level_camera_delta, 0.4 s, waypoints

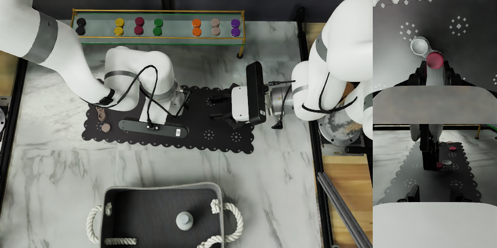R 76 926 379, -94 34 2, 2 0 100, 45. L -61 944 374, 0 100 -1, 98 0 -20, 27. Camera 978, -1 94 34, 100 1 0

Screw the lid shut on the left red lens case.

R500500500500500500501 L523503500500405500494
